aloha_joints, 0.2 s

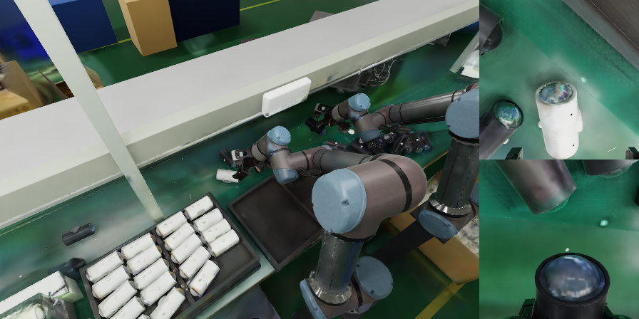R joints 91 -68 117 -169 -87 -5, 638 -114 97, 52 6 -85, -12 99 0, 54. L joints 76 -75 119 -152 -63 -54, 609 377 114, 39 37 -84, -70 71 -1, 88. Camera 48 709 1030, 52 -32 -79, -52 -85 0
[1.318, -1.303, 2.073, -2.655, -1.100, -0.941, 1.00, 1.585, -1.192, 2.037, -2.957, -1.513, -0.079, 0.62]

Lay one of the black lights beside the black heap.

[1.330, -1.165, 2.005, -2.679, -1.083, -1.017, 1.00, 1.350, -1.286, 2.168, -2.983, -1.406, -0.258, 0.16]
